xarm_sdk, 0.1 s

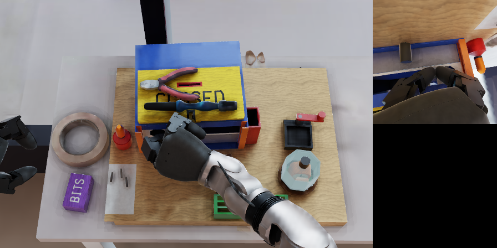R 384 59 85, 79 21 -58, -14 98 15, 0, tips -9 75 122, -9 82 120, -47 34 57. L 287 266 190, 27 -62 -74, 95 3 32, 27, tips 25 60 120, 28 93 125, 51 33 44. Camera 3 2 892, 45 3 -89, 4 -100 -1
right.set_servo_cartesian([384.2, 58.6, 85.3, 165.4, 53.4, 176.5])
right.set_gripper_position(0)
right.move_thumb(-9.5, 74.6, 121.6)
right.move_index(-8.7, 82.4, 120.3)
right.move_middle(-47.3, 34.2, 56.8)
left.set_servo_cartesian([286.9, 266.4, 189.9, 156.6, 36.7, 77.5])
left.set_gripper_position(237)
left.move_thumb(25.0, 59.9, 119.9)
left.move_index(28.3, 93.0, 124.9)
left.move_middle(51.0, 33.2, 44.4)

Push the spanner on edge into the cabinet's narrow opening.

right.set_servo_cartesian([388.0, 55.5, 86.4, 165.4, 53.2, 175.3])
right.move_thumb(-9.5, 74.7, 121.6)
left.set_servo_cartesian([287.0, 266.3, 190.1, 156.5, 36.7, 77.5])
left.set_gripper_position(289)
left.move_thumb(24.9, 60.2, 119.8)
left.move_index(28.1, 92.6, 124.8)
